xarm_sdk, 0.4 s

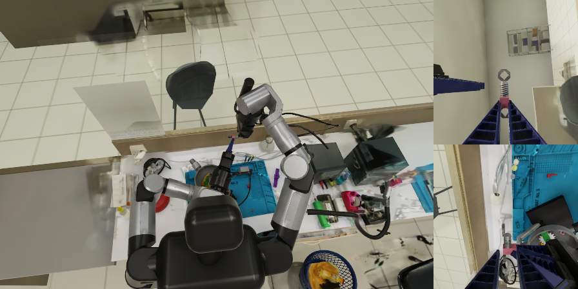R 499 -178 403, 17 6 -98, -99 -3 -17, 23. L 489 -150 362, 88 -46 14, 18 4 -98, 11. Camera -83 -35 1323, 50 -3 -86, -11 -99 -2
right.set_servo_cartesian([498.9, -177.8, 403.0, -170.3, 3.2, -87.7])
right.set_gripper_position(189)
left.set_servo_cartesian([489.3, -149.7, 362.3, -81.9, 7.0, -116.7])
left.set_gripper_position(94)

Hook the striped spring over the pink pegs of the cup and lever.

right.set_servo_cartesian([499.9, -181.6, 404.6, -170.1, 2.7, -86.5])
right.set_gripper_position(196)
left.set_servo_cartesian([489.3, -149.7, 362.3, -81.8, 7.1, -116.7])
left.set_gripper_position(0)
